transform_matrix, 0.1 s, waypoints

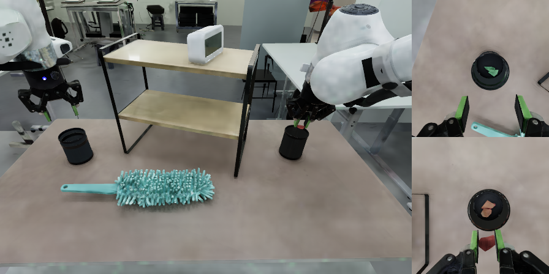R 511 -331 293, 28 -5 -96, -20 -98 -1, 26. L 502 386 324, 19 10 -98, 49 -87 0, 65. Camera -74 -9 674, 80 -3 -60, -3 -100 2
right matrix: 0.939 -0.202 0.279 0.511 -0.195 -0.979 -0.053 -0.331 0.284 -0.005 -0.959 0.293; gripper: 0.026
left matrix: 0.850 0.490 0.191 0.502 0.479 -0.872 0.105 0.386 0.218 0.002 -0.976 0.324; gripper: 0.065

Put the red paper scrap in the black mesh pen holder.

right matrix: 0.942 -0.194 0.275 0.517 -0.187 -0.981 -0.051 -0.335 0.279 -0.003 -0.960 0.292; gripper: 0.000
left matrix: 0.852 0.488 0.189 0.502 0.477 -0.873 0.103 0.386 0.215 0.002 -0.977 0.324
